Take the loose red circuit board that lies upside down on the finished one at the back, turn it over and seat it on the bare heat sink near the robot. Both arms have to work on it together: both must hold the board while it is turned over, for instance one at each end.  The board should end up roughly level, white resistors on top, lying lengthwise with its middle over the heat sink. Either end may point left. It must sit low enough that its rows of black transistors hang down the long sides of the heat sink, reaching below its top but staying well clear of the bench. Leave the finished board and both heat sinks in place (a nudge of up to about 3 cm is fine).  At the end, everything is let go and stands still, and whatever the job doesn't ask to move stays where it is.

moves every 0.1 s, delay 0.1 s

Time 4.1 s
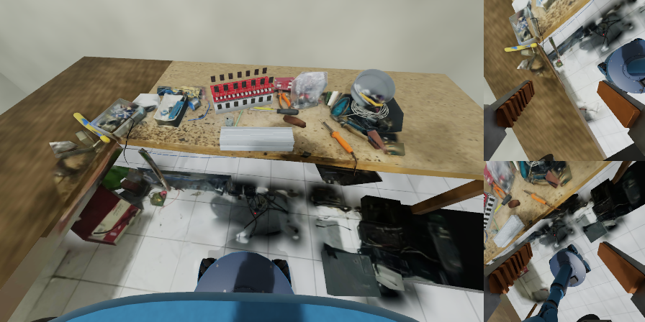C556 R617547279497593537575527440068 L374546280497592539575528440069 E500556

B518495509
B518494509
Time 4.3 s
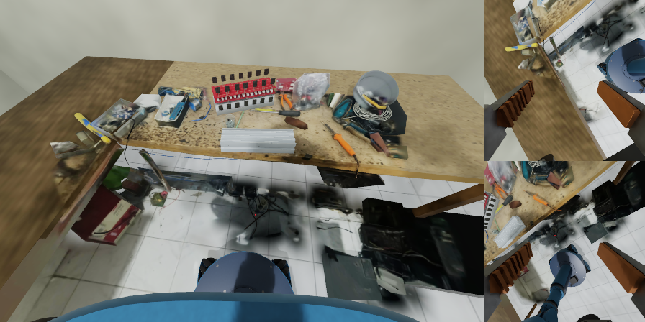C556 R617547279497593537575527440068 L374546280497592539575528440069 E500556

B518494509
B518494509
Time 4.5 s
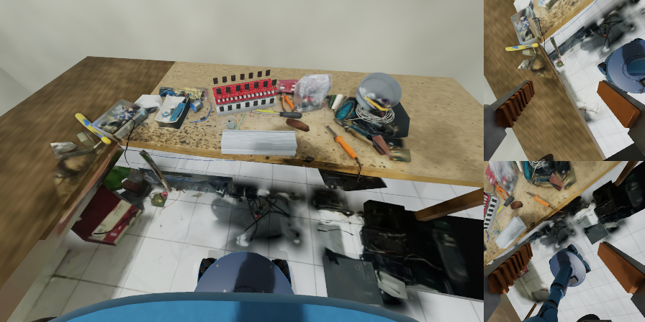C556 R617547279497593537575527440068 L374546280497592539575528440069 E500556

B518495509
B518495510
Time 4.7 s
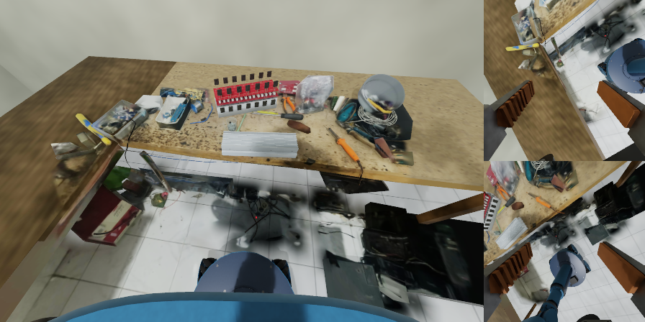C556 R617547279497593537575527440068 L374546280497592539575528440069 E500556

B518495510
B518495510
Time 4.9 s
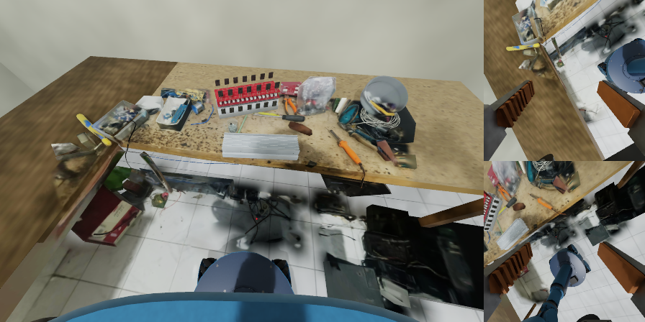C556 R617547279497593537575527440068 L374546280497592539575528440069 E500556

B519495510
B519495509
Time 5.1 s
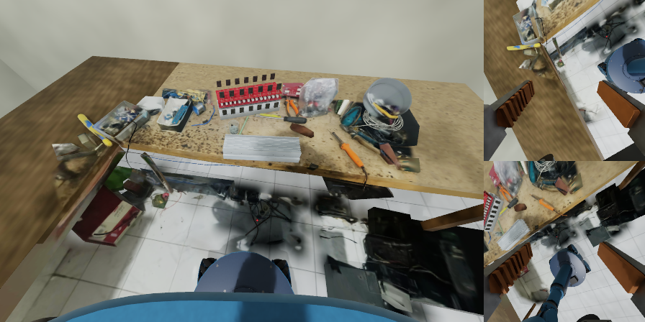C556 R617547279497593537575527440068 L374546280497592539575528440069 E500556

B519494509
B518494509
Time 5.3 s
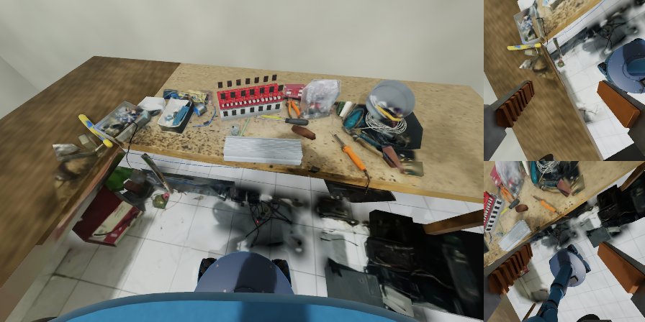C556 R617547279497593537575527440068 L374546280497592539575528440069 E500556

B518494509
B518495509
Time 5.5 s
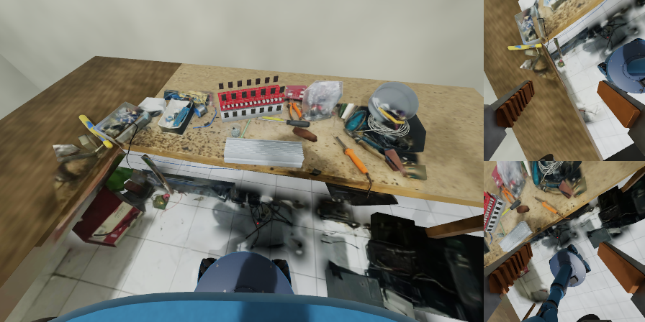C556 R617547279497593537575527440068 L374546280497592539575528440069 E500556

B518495509
B518495510
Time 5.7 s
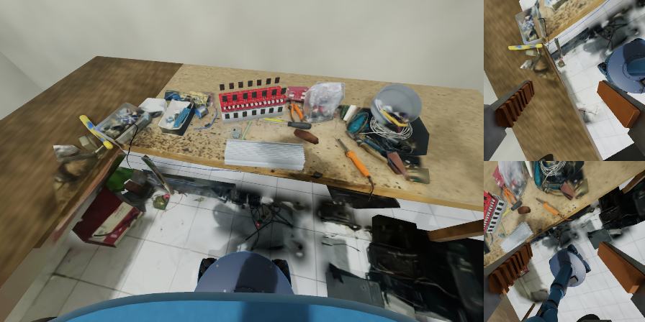C556 R617547279497593537575527440068 L374546280497592539575528440069 E500556

B518495510
B518495510
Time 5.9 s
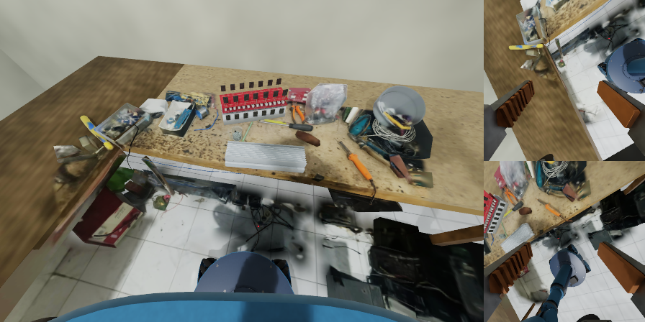C556 R617547279497593537575527440068 L374546280497592539575528440069 E500556

B518495510
B518495509
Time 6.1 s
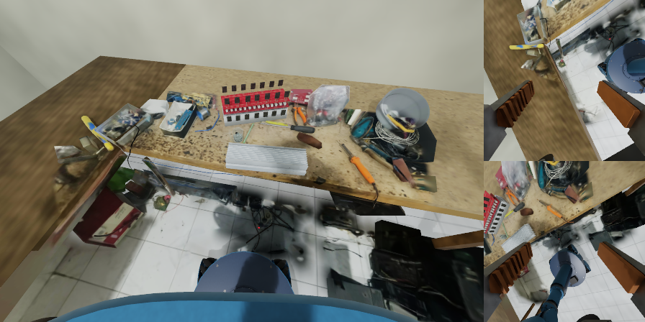C556 R617547279497593537575527440068 L374546280497592539575528440069 E500556

B518495509
B518495509
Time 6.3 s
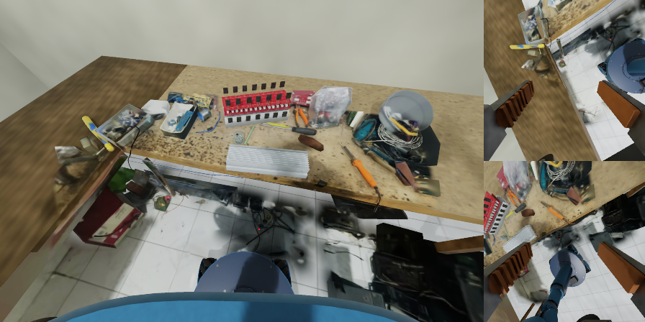C556 R617547279497593537575527440068 L374546280497592539575528440069 E500556

B518495509
B519495509
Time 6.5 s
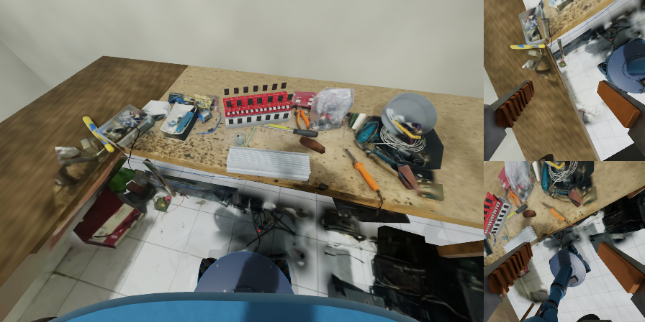C556 R617547279497593537575527440068 L374546280497592539575528440069 E500556

B519495510
B519495510
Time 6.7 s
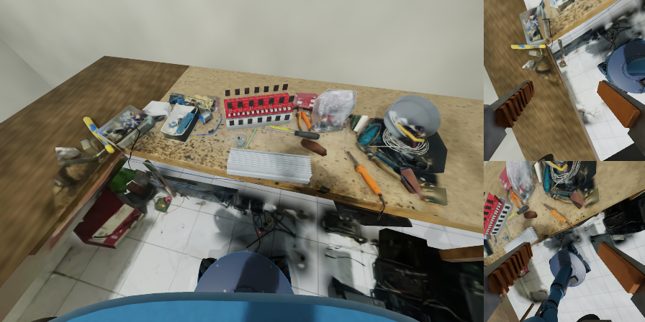C556 R617547279497593537575527440068 L374546280497592539575528440069 E500556

B518495510
B518496510
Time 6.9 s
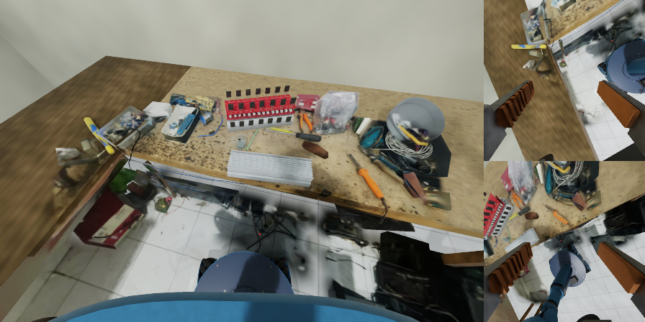C556 R617547279497593537575527440068 L374546280497592539575528440069 E500556

B518496509
B518496509
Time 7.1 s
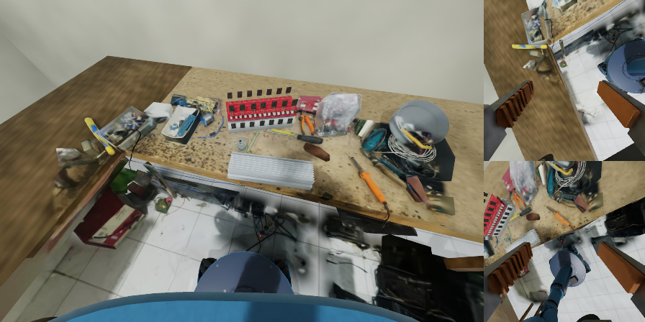C556 R617547279497593537575527440068 L374546280497592539575528440069 E500556

B519496509
B519496509
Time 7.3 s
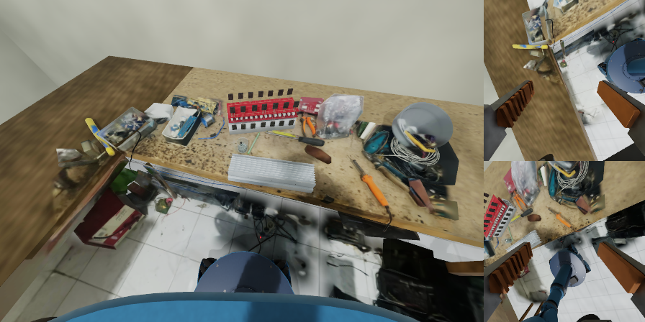C556 R617547279497593537575527440068 L374546280497592539575528440069 E500556

B519497510
B519497510
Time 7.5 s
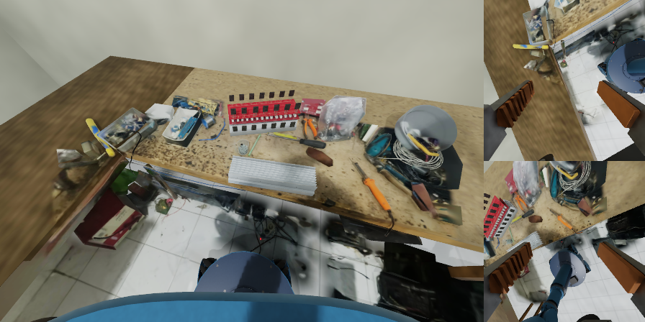C556 R617547279497593537575527440068 L374546280497592539575528440069 E500556

B519497510
B519497510
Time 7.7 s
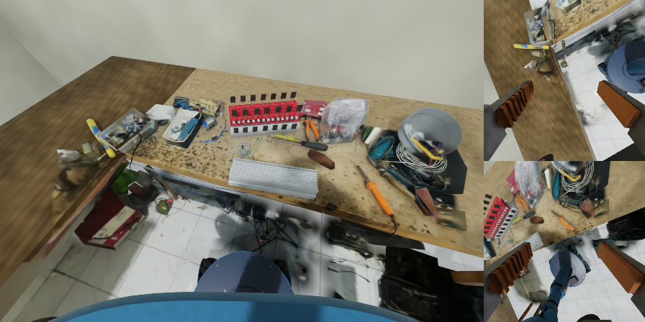C556 R617547279497593537575527440068 L374546280497592539575528440069 E500556

B519496509
B519496509
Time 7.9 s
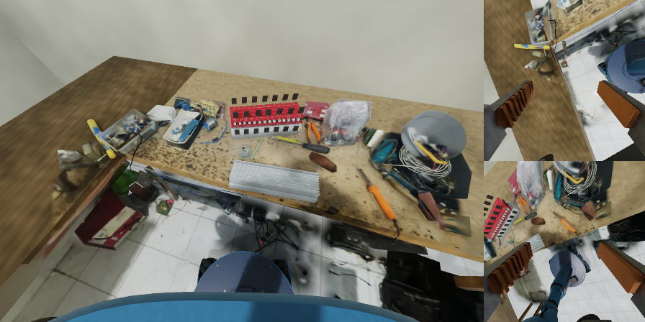C556 R617547279497593537575527440068 L374546280497592539575528440069 E500556

B518496509
B518497509
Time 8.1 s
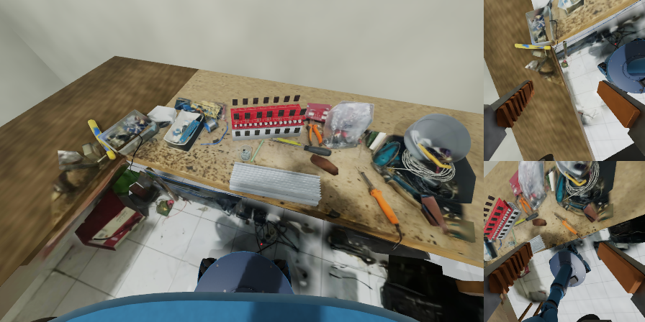C556 R617547279497593537575527440068 L374546280497592539575528440069 E500556

B518497510
B519497510
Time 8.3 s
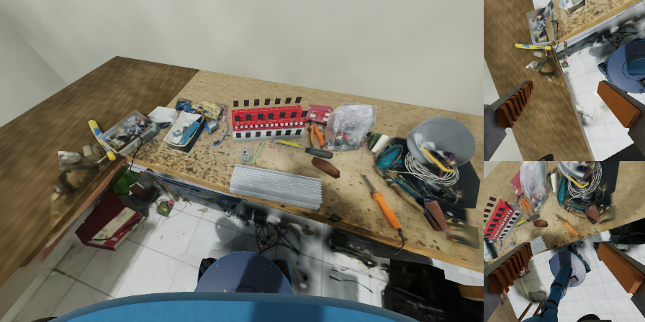C556 R617547279497593537575527440068 L374546280497592539575528440069 E500556

B519496510
B519496510
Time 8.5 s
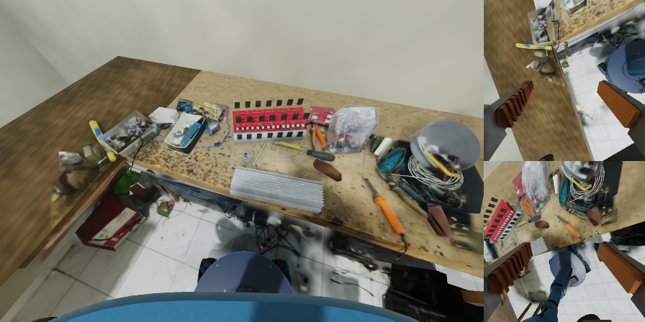C556 R617547279497593537575527440068 L374546280497592539575528440069 E500556

B519496509
B519497509
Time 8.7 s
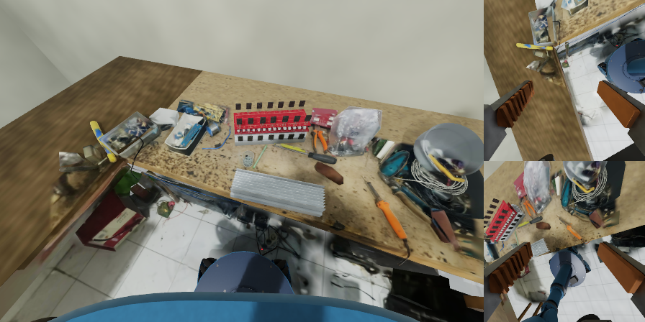C556 R617547279497593537575527440068 L374546280497592539575528440069 E500556

B519497509
B519497509
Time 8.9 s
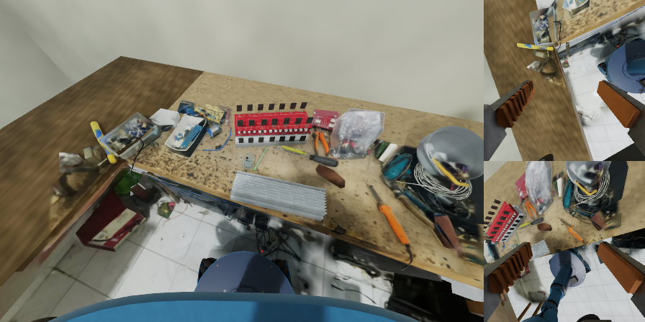C556 R617547279497593537575527440068 L374546280497592539575528440069 E500556

B519496509
B519496510
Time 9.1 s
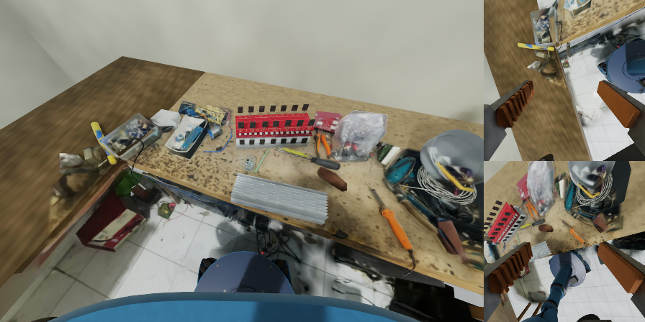C556 R617547279497593537575527440068 L374546280497592539575528440069 E500556

B519496510
B514498507
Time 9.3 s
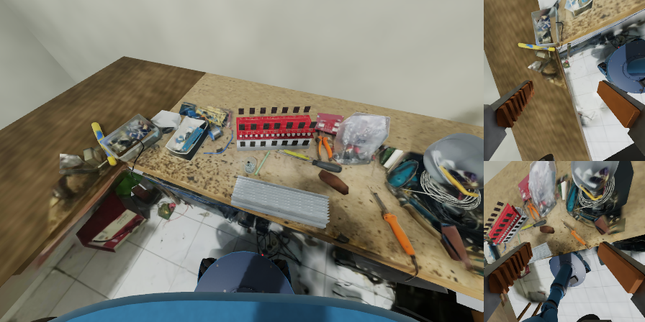C556 R617547279497593537575527440068 L374546280497592539575528440069 E500556

B509499504
hold
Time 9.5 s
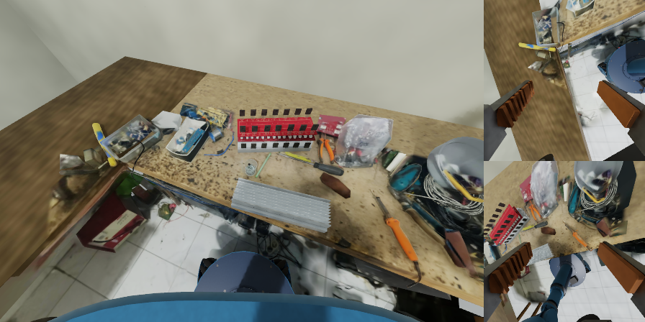C556 R617547279497593537575527440068 L374546280497592539575528440069 E500556

hold
hold
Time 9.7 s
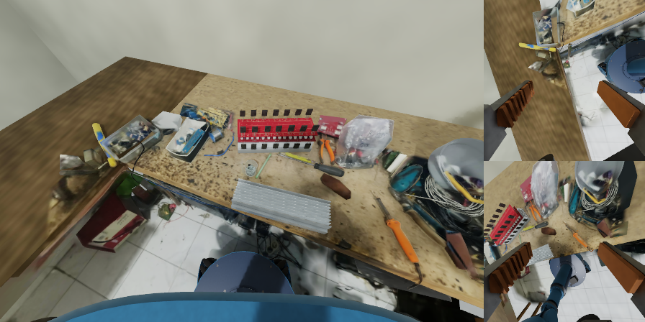C556 R617547279497593537575527440068 L374546280497592539575528440069 E500556

hold
R500501501500501501460 L502500502500500500460
R499501502499501501460 L503500504500500500460
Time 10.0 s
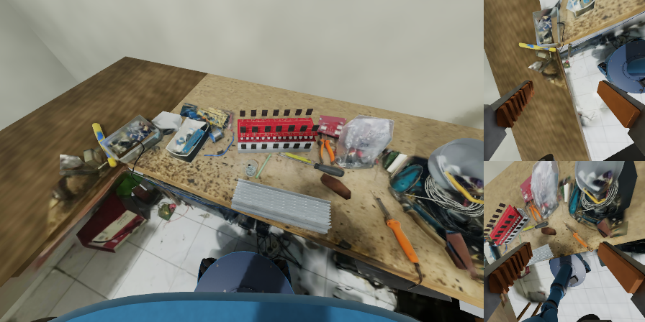C556 R617547279497593537575527440044 L374546280497592539575528440044 E500556

R497504505497503504474 L509501514502501501476
R495506508495505507490 L515502523503503502492
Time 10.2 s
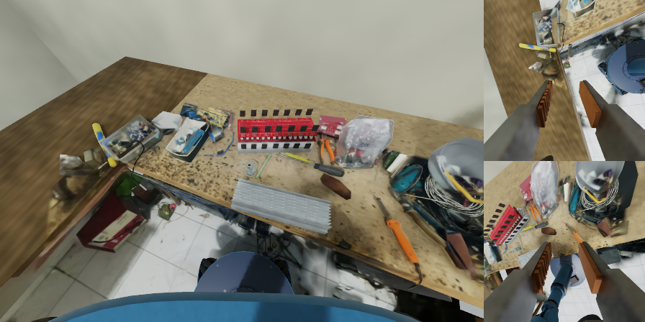C556 R617548280496593536573527438021 L376546283497591540575529440022 E500556

R492510513492508510500 L522505534504504502500
R490512517490511512500 L528508543505505502500
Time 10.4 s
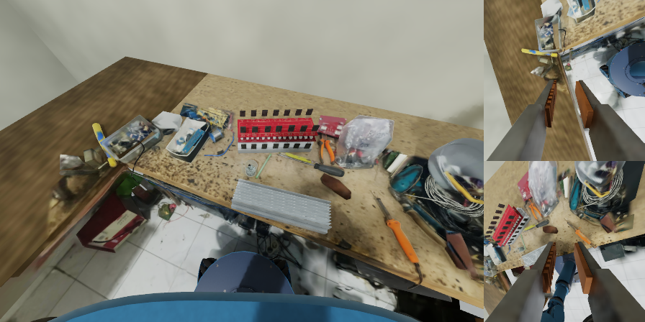C556 R615550283491595531567529432018 L380546290497590543573531439020 E500556

R489514518489512513500 L530513547505506502500
R488515518488512513500 L531516549506507502500
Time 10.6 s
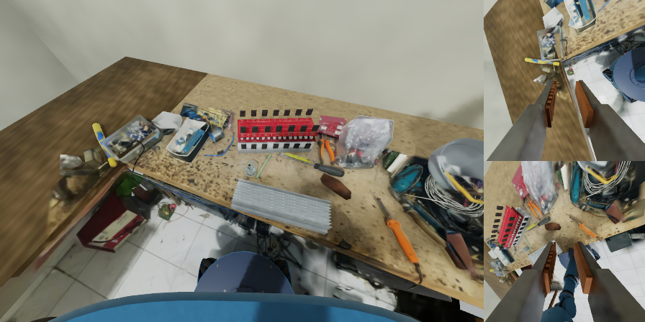C556 R613552286484595525558530424018 L387549300498588547570535438020 E500556

R488516518488513513500 L531519549506508502500
R488516519488513513500 L531521548506508502500
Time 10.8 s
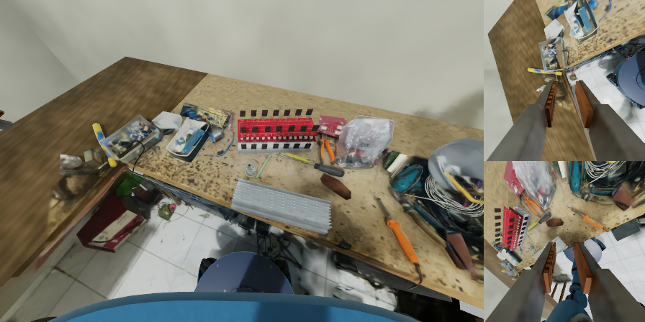C556 R610555290477595519547528416018 L393552311500586551566539435020 E500556

R488517519488513512500 L531523547507509501500
R487517519487514512500 L531525546508510501500
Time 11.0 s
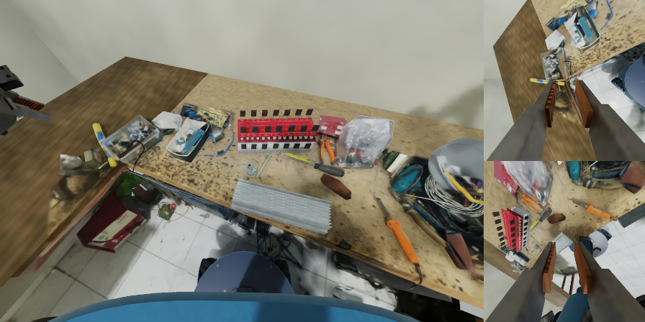C556 R608559294469594513535524410018 L400557321503583556561543433020 E500556

R487517520487515513500 L532526545508511500500
R487518520486515513500 L533526544508511500500
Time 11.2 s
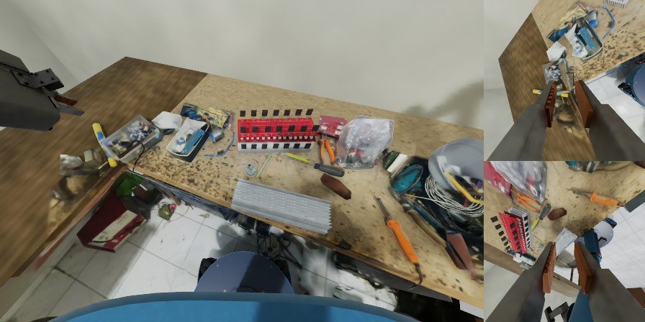C556 R605562299461592508523518404018 L407562331507579561556547432020 E500556

R486519521485516513500 L535526542510512500500
R485520522485517513500 L536527541511513499500
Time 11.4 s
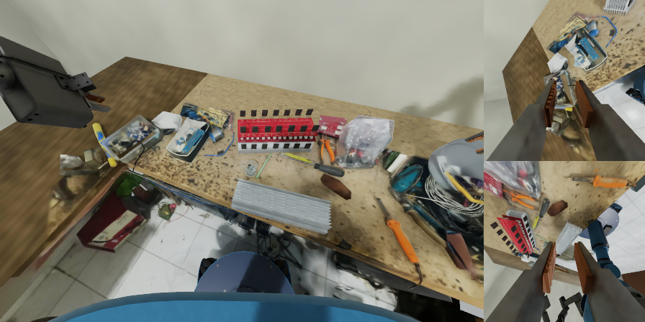C556 R602566303453588503509509401018 L414567340513574566550552431020 E500556

R485521524484518513500 L538527540512514499500
R484522526483519514500 L539526539514515499500
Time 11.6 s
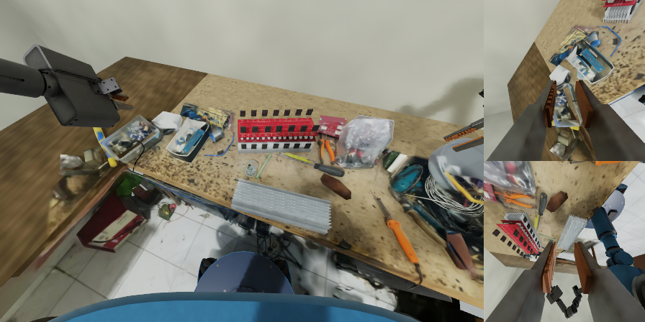C556 R599570308445583501495497400018 L423573348520568570543558431020 E500556

R483523529482520515500 L541524537516516499500
R483525530481522516500 L542522534517517499500
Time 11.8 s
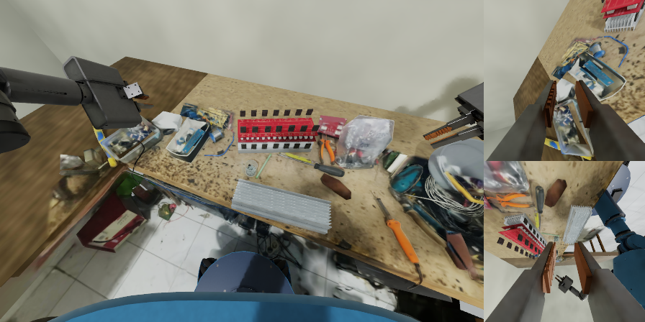C556 R595574314436577499481483403018 L431577357530559575536566434020 E500556

R483526532480522515500 L542519528519519499500
R483525533480522515500 L541516524520519500500
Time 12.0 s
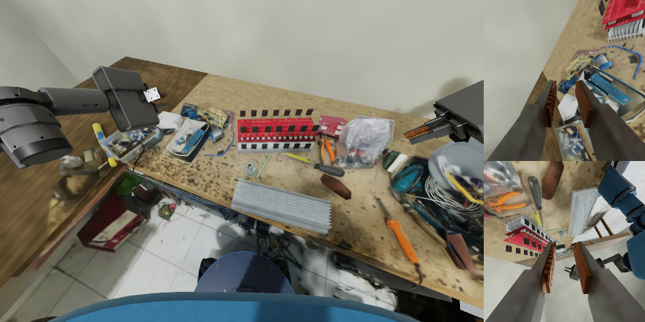C556 R592580321427569500468466411018 L440581363541547578527575440020 E500556

R482525534480522516500 L540515517521520501500
R484526534480522516500 L541514510521521502500
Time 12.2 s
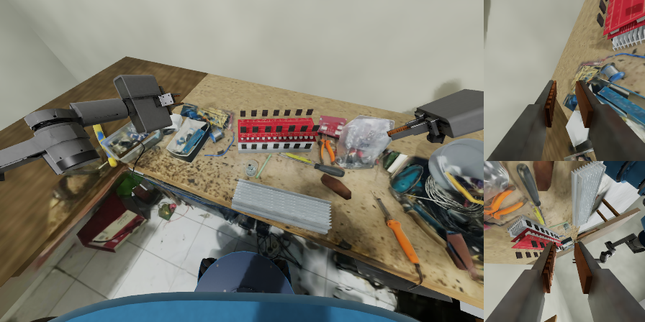C556 R588585329420560504459450424018 L449584367552535578519584449020 E500556

R484526535479522515500 L540517503521522505500
R485526535479522515500 L540520498521523506500
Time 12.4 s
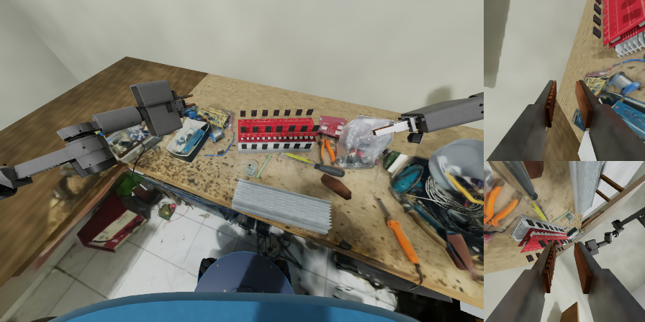C556 R585590336415551509454434441018 L457586368564525573508592462020 E500556

R485526534479521516500 L538525493518524508500
R485527533480520516500 L536530489517524510500
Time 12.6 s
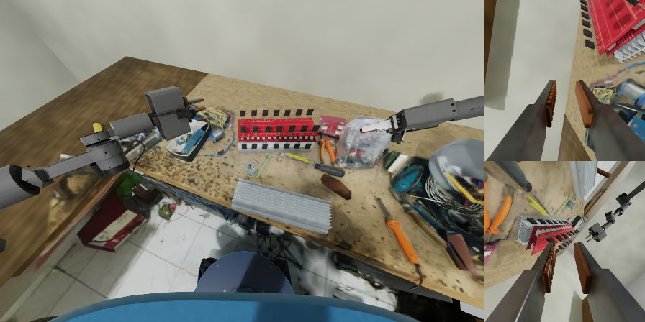C556 R582595344411542516455420460018 L465591368574518564499597475020 E500556

R485526531481518515500 L530535488514524513500
R486525529481517514500 L525535489511523513500
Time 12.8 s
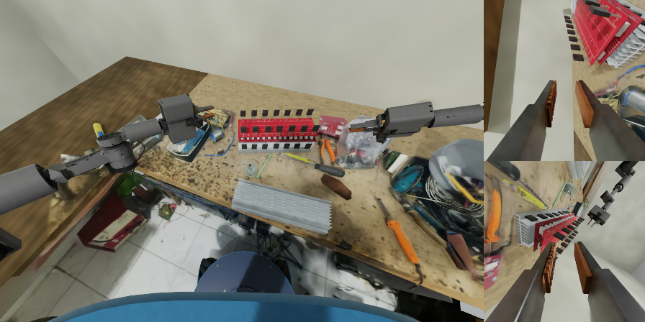C556 R580600351409535523460411478018 L472598365583519552486598487020 E500556

R488519521486513511500 L517528493507518512500
R491515515490510509500 L511521496504513509500
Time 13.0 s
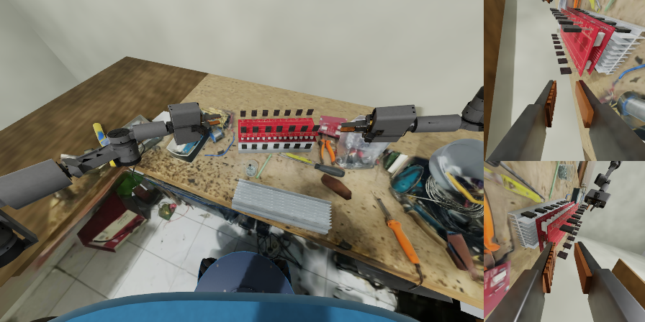C556 R577605356409530529466406492018 L475605363588524541476597495020 E500556

R496509509494506505500 L505511498502507505500
R498504504497502502500 L503505499501503502500
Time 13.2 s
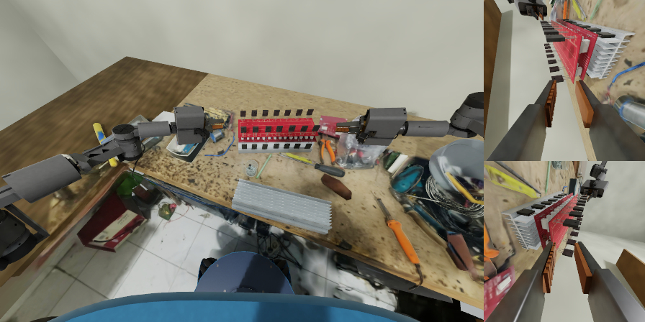C556 R576607358409528532470405499018 L477608363589527537472596498020 E500556

hold
hold
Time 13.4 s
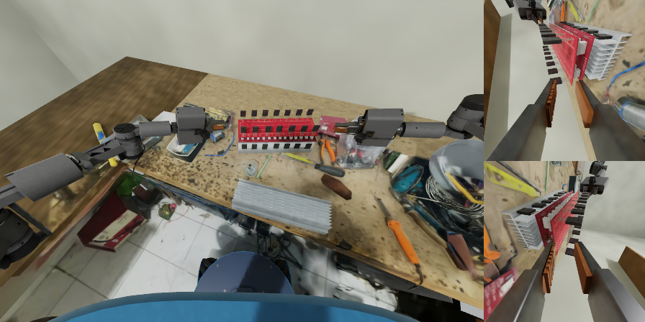C556 R576607358410528533471404500018 L477608363589527536471596499020 E500556

hold
hold
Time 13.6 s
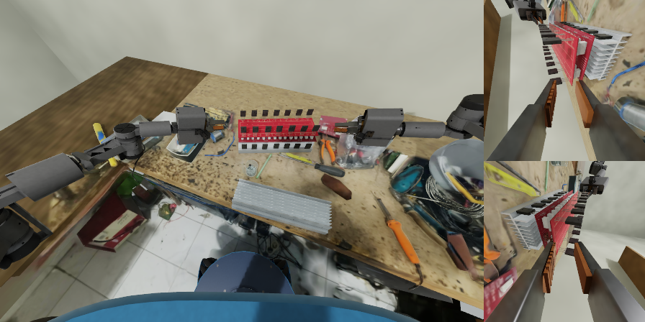C556 R576607358410527533471404500018 L477608363589527536471596499020 E500556

R499502500 L501501500
R498504500 L504503500
R494508501 L510508501
R490512501 L516511502500501500500
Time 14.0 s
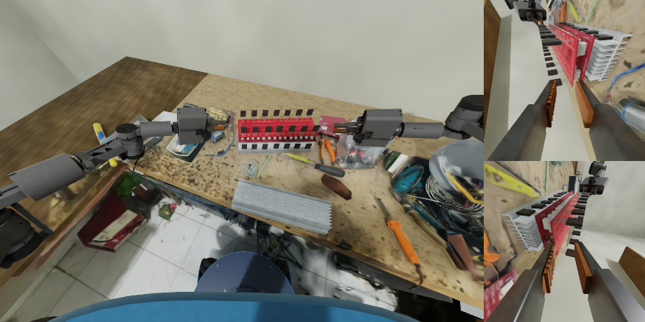C556 R575609358409527532471404500018 L479609363589527536471596500020 E500556

R488512502 L519510503
R488511503 L520509504500501500500
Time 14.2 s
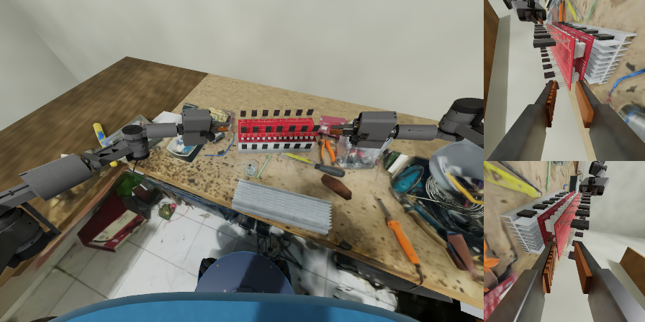C556 R572611359409527532471404500018 L483612364589527535471596500020 E500556

R488508503 L519508504
R488507503 L517507504500501500500
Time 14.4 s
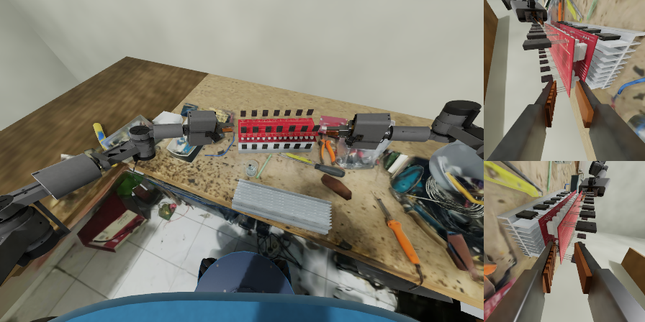C556 R570613360409527532471404500018 L486613365590527535471596500020 E500556

R488506504 L515505505
R489504504 L515504504
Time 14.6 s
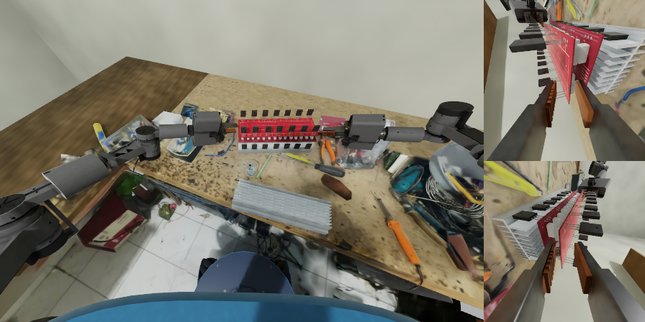C556 R567614360409527532471404500018 L489615366590528535471596500020 E500556

R490503503 L513504503
R491503503 L511504503
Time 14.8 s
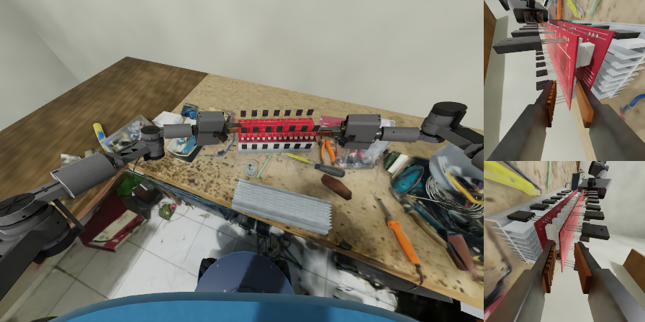C556 R565615361409527532471404500018 L493616367590528535471596500020 E500556

R492503503 L509503503
R493503502 L508502502
